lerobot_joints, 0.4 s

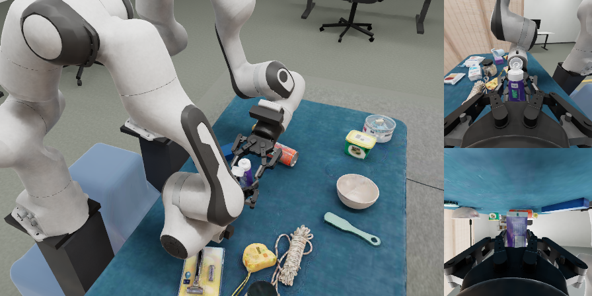R joints 19 27 -11 -137 102 102 -27, 444 33 103, 9 97 -22, -100 9 1, 44. L joints -20 16 18 -136 -79 106 106, 443 27 155, -7 -91 -41, -100 8 0, 64. Camera 702 -627 796, -35 69 -63, 89 45 0
{"right_j1.pos": 19.1, "right_j2.pos": 27.3, "right_j3.pos": -10.7, "right_j4.pos": -137.0, "right_j5.pos": 101.7, "right_j6.pos": 101.7, "right_j7.pos": -27.4, "right_grip.pos": 52, "left_j1.pos": -20.5, "left_j2.pos": 16.1, "left_j3.pos": 18.4, "left_j4.pos": -136.5, "left_j5.pos": -79.2, "left_j6.pos": 106.2, "left_j7.pos": 105.6, "left_grip.pos": 75}

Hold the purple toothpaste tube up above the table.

{"right_j1.pos": 19.3, "right_j2.pos": 26.7, "right_j3.pos": -10.6, "right_j4.pos": -137.3, "right_j5.pos": 101.7, "right_j6.pos": 102.1, "right_j7.pos": -27.2, "right_grip.pos": 5, "left_j1.pos": -20.5, "left_j2.pos": 16.1, "left_j3.pos": 18.4, "left_j4.pos": -136.4, "left_j5.pos": -79.2, "left_j6.pos": 106.2, "left_j7.pos": 105.6, "left_grip.pos": 75}
